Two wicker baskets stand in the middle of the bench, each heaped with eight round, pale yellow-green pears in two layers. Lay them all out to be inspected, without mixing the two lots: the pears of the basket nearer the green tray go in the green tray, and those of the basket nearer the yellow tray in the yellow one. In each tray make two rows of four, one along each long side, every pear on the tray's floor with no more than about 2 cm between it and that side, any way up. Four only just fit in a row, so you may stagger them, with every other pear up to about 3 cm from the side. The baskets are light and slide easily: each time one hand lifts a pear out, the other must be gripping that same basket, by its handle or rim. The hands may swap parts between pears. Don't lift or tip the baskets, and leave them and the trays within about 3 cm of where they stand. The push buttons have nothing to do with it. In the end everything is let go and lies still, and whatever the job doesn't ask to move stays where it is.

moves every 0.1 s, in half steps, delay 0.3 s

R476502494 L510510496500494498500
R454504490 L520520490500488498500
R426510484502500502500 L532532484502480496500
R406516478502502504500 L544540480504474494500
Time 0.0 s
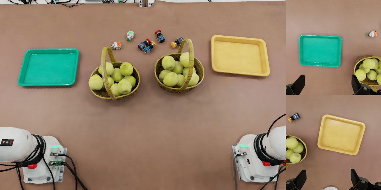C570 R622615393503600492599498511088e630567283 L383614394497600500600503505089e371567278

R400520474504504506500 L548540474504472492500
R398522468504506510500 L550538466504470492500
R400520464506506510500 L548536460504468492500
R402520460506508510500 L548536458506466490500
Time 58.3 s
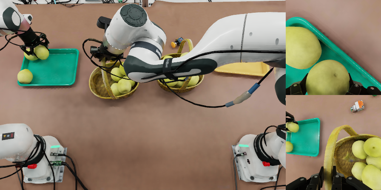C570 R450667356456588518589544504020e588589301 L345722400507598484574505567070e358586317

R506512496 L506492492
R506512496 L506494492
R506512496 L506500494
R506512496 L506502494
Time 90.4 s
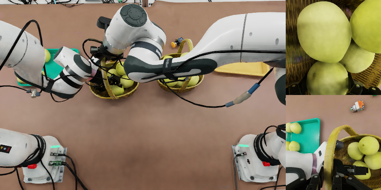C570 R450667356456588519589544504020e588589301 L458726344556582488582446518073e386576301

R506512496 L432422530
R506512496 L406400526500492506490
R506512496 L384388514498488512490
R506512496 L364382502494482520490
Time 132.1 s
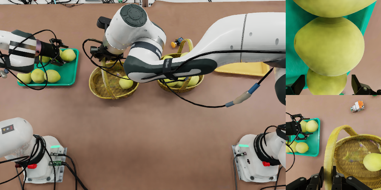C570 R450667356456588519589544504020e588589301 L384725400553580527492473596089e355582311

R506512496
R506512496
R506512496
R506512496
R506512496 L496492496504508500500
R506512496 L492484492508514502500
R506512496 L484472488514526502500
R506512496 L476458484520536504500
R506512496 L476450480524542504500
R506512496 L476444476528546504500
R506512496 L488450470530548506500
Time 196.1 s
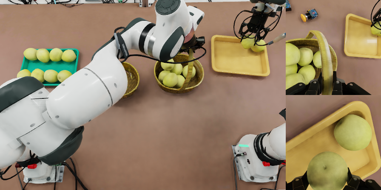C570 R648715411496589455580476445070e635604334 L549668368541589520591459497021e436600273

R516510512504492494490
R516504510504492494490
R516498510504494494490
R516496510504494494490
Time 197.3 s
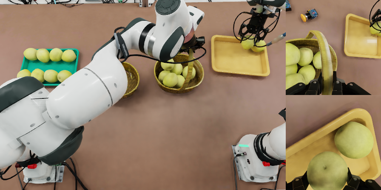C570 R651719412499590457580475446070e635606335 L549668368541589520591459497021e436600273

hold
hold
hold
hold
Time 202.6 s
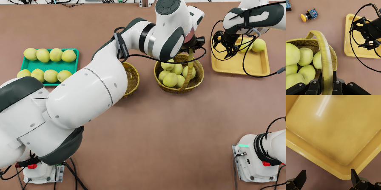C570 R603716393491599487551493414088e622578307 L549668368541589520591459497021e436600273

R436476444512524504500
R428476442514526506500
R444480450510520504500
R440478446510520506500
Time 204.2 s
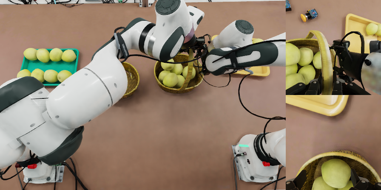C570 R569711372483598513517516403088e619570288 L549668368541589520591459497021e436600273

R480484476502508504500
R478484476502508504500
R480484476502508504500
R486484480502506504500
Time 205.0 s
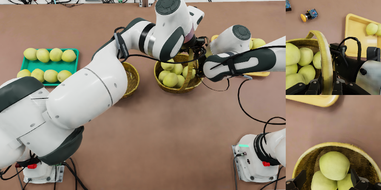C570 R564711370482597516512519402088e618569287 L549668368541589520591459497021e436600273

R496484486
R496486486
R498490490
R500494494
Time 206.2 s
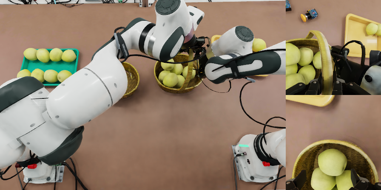C570 R564709368481597517510519402088e620568283 L549668368541589520591459497021e436600273

R498504502
R498504502
R498504502
R500504502
R500504504
R498504502
R498504504
R498502504
R498500504
R498500504
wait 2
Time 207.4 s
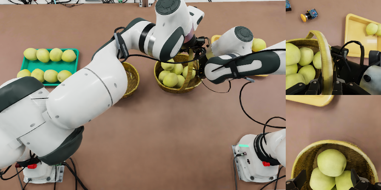C570 R564709368481597517510519402088e620568284 L549668368541589520591459497021e436600273

hold
hold
hold
R498518502
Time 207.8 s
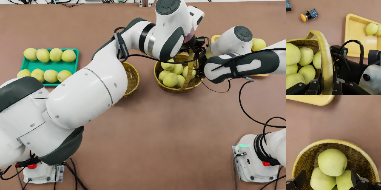C570 R564709368481597517510519402088e619569284 L549668368541589520591459497021e436600273

R494538502
R490558506
R484572512
R480576514
R478576516
R480566518
R484554518
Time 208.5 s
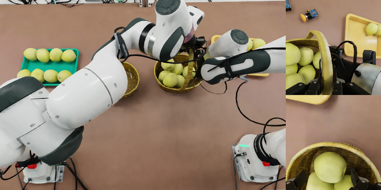C570 R563716368481597516509518402088e616571289 L549668368541589520591459497021e436600273

R492532516
R496514512
R498500510
R498494506
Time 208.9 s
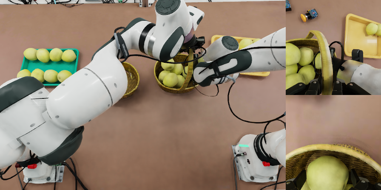C570 R561726369482597515510517402088e610576298 L549668368541589520591459497021e436600273

R500492504
R500494502
R502494502504500500460
R504496500502500500460
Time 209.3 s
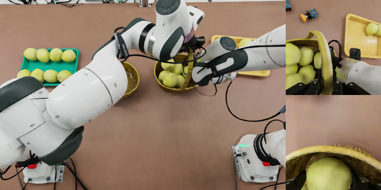C570 R560728370482597515510517402088e609577300 L549668368541589520591459497021e436600273

R504498496502500500460
R504498496502500500460
R504500494500500500460
R504500494500500498460
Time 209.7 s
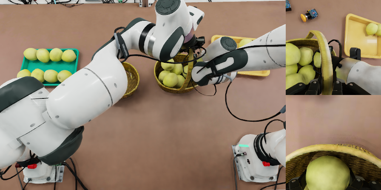C570 R560727371481597517510519402078e609577300 L549668368541589520591459497021e436600273

R504500494
R504498496
R504498496
R504498496
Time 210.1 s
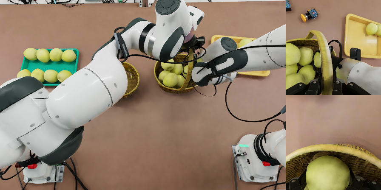C570 R560728371481597517510519402078e609577300 L549668368541589520591459497021e436600273

R508476496
R514454496
R520428496
R522406496
R528392494
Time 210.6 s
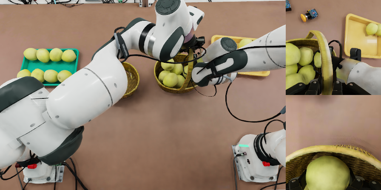C570 R561727371481597518510520402078e610576299 L549668368541589520591459497021e436600273

R532386492
R552392492
R568400494498500498490
R586424498496498496490
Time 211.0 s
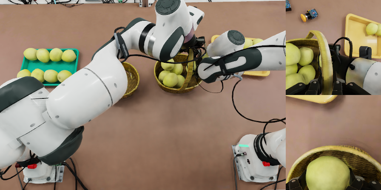C570 R563719372482597517511519403078e614572293 L549668368541589520591459497021e436600273

R596446502496498496490
R592464506496496494490
R594474508498494494490
R594478508498492492490
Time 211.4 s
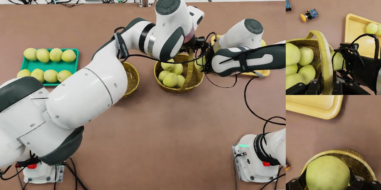C570 R573704371482597516511518402078e624567280 L549668368541589520591459497021e436600273

R598476510498492492490
R574476508498494494490
R576474510498492494490
R580474510498492494490
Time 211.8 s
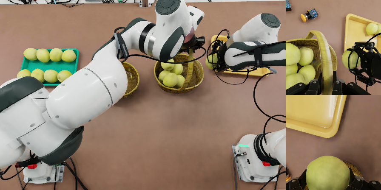C570 R587702371484598513512515402078e629566275 L549668368541589520591459497021e436600273

R594474512496490494490
R576476512498492494490
R580476514498492494490
R582476516498492492490
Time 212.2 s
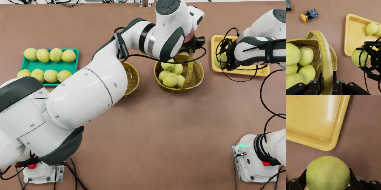C570 R598700371486598510515513402078e632566273 L549668368541589520591459497021e436600273

R594476518496490490490
R576476520498492492490
R580480524496492492490
R584484526494490490490
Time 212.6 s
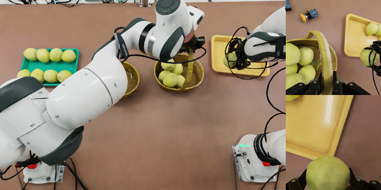C570 R609700371487599508518510402078e634565272 L549668368541589520591459497021e436600273

R596488528492488488490
R578490528494490490490
R582504532492490488490
R586518534490488486490
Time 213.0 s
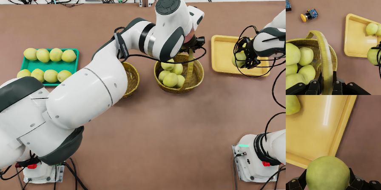C570 R620699372490599505521507403078e636565271 L549668368541589520591459497021e436600273

R598532536488486484490
R582528538490488486490
R584534538488490486490
R588536538488488486490
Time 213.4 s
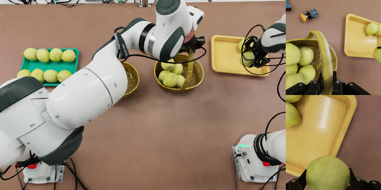C570 R631699372493600502526504403078e636566273 L549668368541589520591459497021e436600273

R598540536488488486490
R584532534490490488490
R586536532490490488490
R588538532490490488490
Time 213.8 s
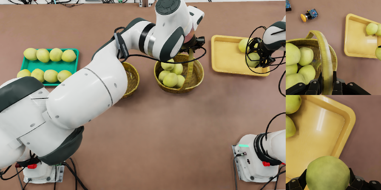C570 R640704374497600497530498405078e636567280 L549668368541589520591459497021e436600273

R590538532490490488490
R580532532492492490490
R574530532492492490490
R566528532494492490490
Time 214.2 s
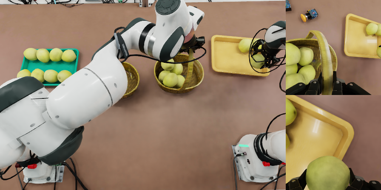C570 R650709375500600493533494406078e635568288 L549668368541589520591459497021e436600273

R560524530494492492490
R556522528496492492490
R550518528496494492490
R542518526498494494490
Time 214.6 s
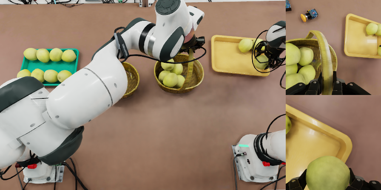C570 R658713376502599490535490407078e635571294 L549668368541589520591459497021e436600273

R538518526498494494490
R534520526498494494490
R534522526498496494490
R532524528500496494490
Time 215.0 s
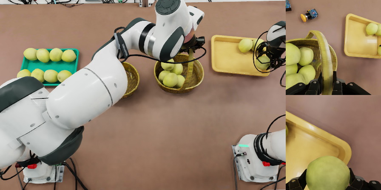C570 R662716376503599489536488407078e635572297 L549668368541589520591459497021e436600273

R530520528500496494490
R528514526500496496490
R524510526
R524506526
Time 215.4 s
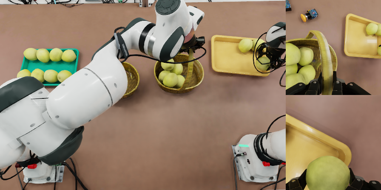C570 R663718376504599488536487408078e635573299 L549668368541589520591459497021e436600273

R522506526
R522506526
R518506522
R512508516
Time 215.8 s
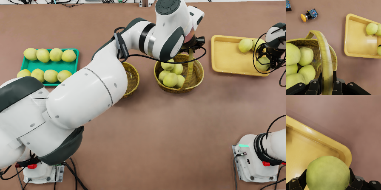C570 R664719376504599488537487408078e635573300 L549668368541589520591459497021e436600273

R504506508
hold
hold
R498494496
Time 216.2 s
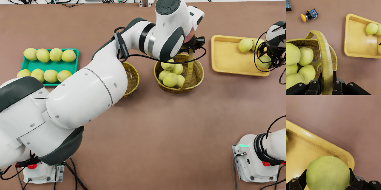C570 R667719379506599488537487408078e635574303 L549668368541589520591459497021e436600273

R498494496
R500494496
R500494496
R498494496
R498494496
R498494496
R498494496
R498494496
R498496496
R498498494
R498500492
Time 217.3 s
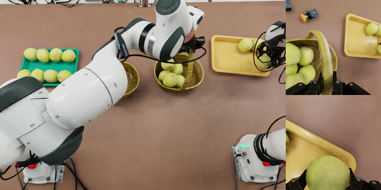C570 R667720380506599488538487408078e635575304 L549668368541589520591459497021e436600273

R498502492
R498500494
hold
hold
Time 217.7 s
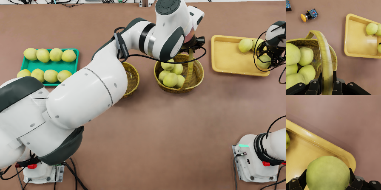C570 R666719380506599488538487408078e635575303 L549668368541589520591459497021e436600273

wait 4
R500514500496500496490
R500528498490500494490
R498542498488500494490
R496554502488500494490
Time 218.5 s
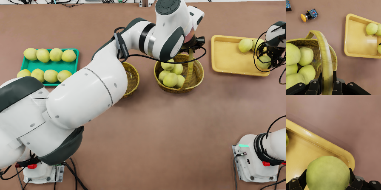C570 R666719379506599488538487408078e635575303 L549668368541589520591459497021e436600273

R498556508490500496490
R502556514494500496490
R504542520
R504532524
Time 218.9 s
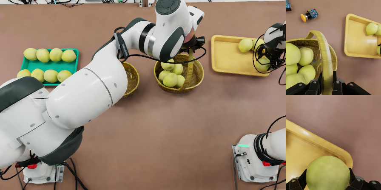C570 R666722377507598484538483409078e635575304 L549668368541589520591459497021e436600273

R502524524
R502520524
R500518524
R500518522
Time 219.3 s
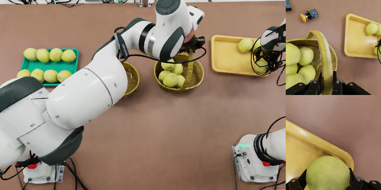C570 R666726376508598482538480410078e634577307 L549668368541589520591459497021e436600273

R500518520500502498514
R500516514500502498511
R498512508500502500511
R498504504500500500506
